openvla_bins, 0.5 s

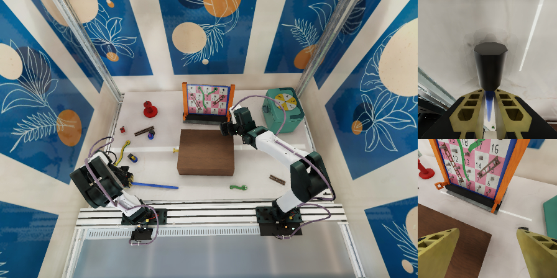R 116 -76 974, -24 -29 93, 94 -30 15, 89. L -388 217 983, 25 52 81, 9 -85 52, 11. Camera 973, -1 -50 -87

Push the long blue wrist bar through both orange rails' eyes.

128 128 128 128 128 128 246 129 128 129 128 128 128 120
